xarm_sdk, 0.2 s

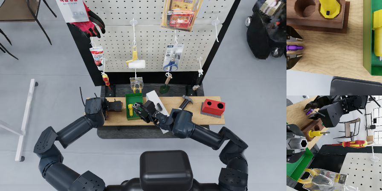R 465 104 275, 60 70 -38, 76 -65 1, 20. L 451 301 164, 0 0 -100, -100 -8 0, 25. Camera 15 48 1322, 44 1 -90, -1 -100 -2
right.set_servo_cartesian([464.9, 104.1, 275.1, 179.2, -67.5, 50.2])
right.set_gripper_position(160)
left.set_servo_cartesian([451.5, 301.4, 164.4, -179.8, 0.2, -85.2])
left.set_gripper_position(199)

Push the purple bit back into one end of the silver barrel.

right.set_servo_cartesian([465.1, 104.0, 275.2, 179.3, -67.5, 50.2])
right.set_gripper_position(0)
left.set_servo_cartesian([451.4, 301.6, 164.4, -179.8, 0.2, -85.4])
left.set_gripper_position(0)
